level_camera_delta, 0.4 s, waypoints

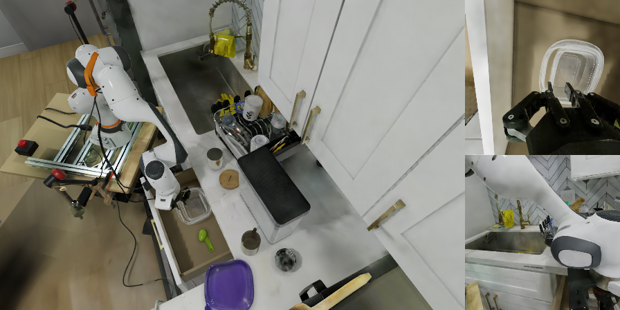R -241 1177 527, 10 99 6, 82 -12 55, 28. Camera 1092, 0 83 56, 100 1 0

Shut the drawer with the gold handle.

R463438499497456498504
